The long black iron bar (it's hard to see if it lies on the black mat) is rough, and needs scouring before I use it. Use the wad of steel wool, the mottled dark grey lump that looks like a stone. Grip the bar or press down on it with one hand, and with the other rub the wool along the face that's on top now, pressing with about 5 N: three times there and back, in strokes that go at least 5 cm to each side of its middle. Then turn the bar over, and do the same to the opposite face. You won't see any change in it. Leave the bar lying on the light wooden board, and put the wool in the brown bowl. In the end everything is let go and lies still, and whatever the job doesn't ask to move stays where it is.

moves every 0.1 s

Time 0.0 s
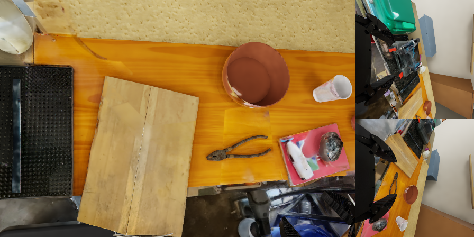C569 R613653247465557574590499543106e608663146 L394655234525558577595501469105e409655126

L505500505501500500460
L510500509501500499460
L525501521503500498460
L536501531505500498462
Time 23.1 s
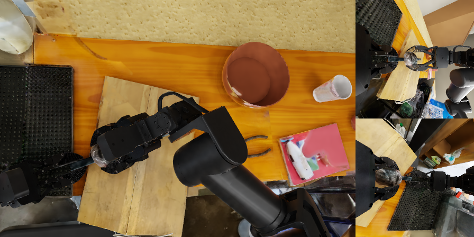C569 R522701270454586478457500590050e608649221 L510705266584542534537500407016e401663181

R541500520500508500490
R543500521500508499490
R542500521501507499490
R540500519501507500490
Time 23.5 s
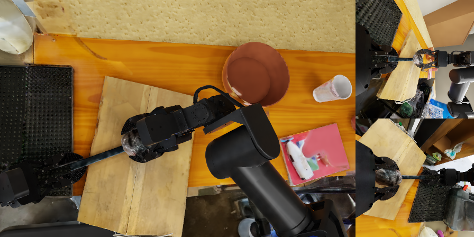C569 R538701277452586483466500594050e615645216 L510705266584542534537500407016e401663181

R532501515500506500490
R526501513500505499490
R514501507
R506501503
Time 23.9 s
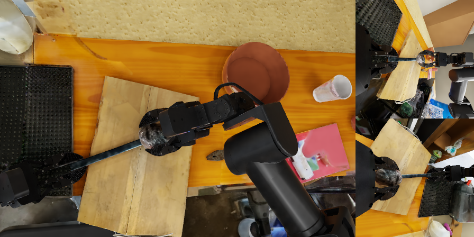C569 R546701281452586485471500596050e618643214 L510705266584542534537500407016e401663181

hold
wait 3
R503490502
R506479503
R514470508 L501490500
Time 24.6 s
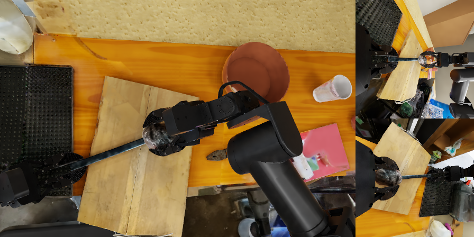C569 R549697281453587484471502596050e619642215 L510705266584543533537500407016e401663181

R521466513 L501479500
R519474513 L503465503
R512483510 L504455506
R504491504 L508452508510503503490
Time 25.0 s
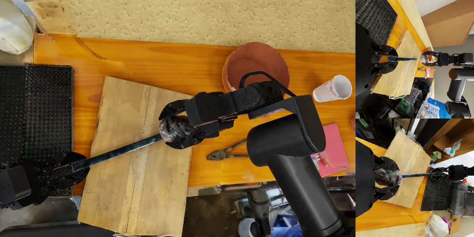C569 R556690284453587485471501596050e621638215 L512694265584544533536501407016e400661184

R501494503 L510453508517506507490
R498495502e504490502 L511460506526513511490
R498495501e504489502 L511468503533519514490e495488516
R500496501 L507483501536521515490e493488509
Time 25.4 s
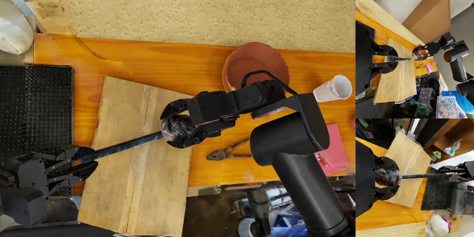C569 R556689284452587485472501596050e622636215 L515681268583544534514543411016e398657191

R498496501 L504492498537521515490
R498498500 L499501499538520517490
L499501499539520517490
L499501500539521517490
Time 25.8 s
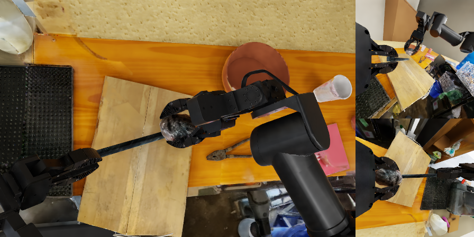C569 R556689284452587485471500596050e622635215 L516680267584543533476584451016e395651193

L498501501539521517490
Re503492501 L498501502539521518490e499494508
Re503492501 L497501502539520518490e500495508
L497500504539520517490
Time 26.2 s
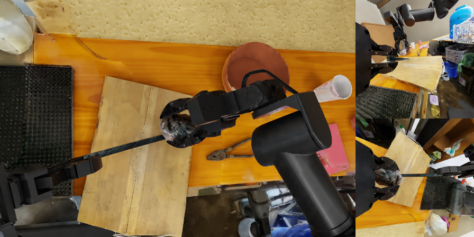C569 R556689284452587486471500596050e622634215 L517680266584543533450585516016e394648197

L496501504539520517490
L496501504538520517490
L497501502537519517490
L496503501536520517490
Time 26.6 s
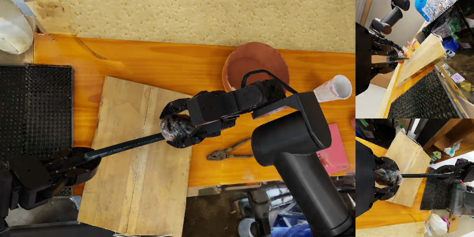C569 R556689284452587485471500596050e622634215 L516681267584543533448546572016e393644200

L495506500535520517490
L491515499529517518490e498498499
L489523497524514519490e499500498
Re502494501 L489529496511508515490
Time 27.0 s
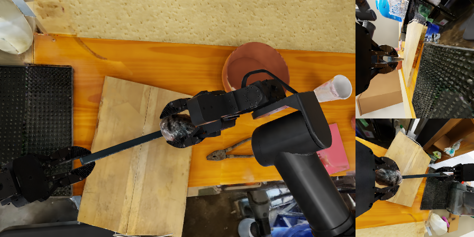C569 R556689284452586485471500596050e623633216 L512688267580551532462501593016e393643201

Re502493501 L490532495499502510490
L493533496496500509490
L495533497496500509490
L497526498496500507490
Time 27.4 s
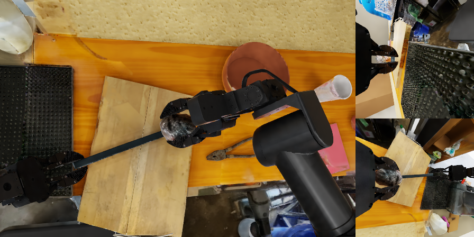C569 R556689284452587486471500596050e623632216 L510701265573562529463500593016e395644203

L497522499497500506490
L499513500499500503490
L500506500
R494500498 L503502502500500500514
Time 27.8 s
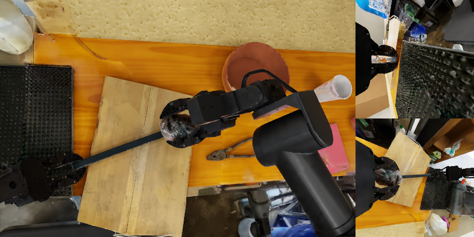C569 R556689284452587486471500596050e623632216 L509706265570566528463500593016e397646205

R487501495 L507501503500500500509
R471505487500497500490 L505499503500500500507
R458509481500494500490 L501500502
R455518478500493501490 L499500502500500500477
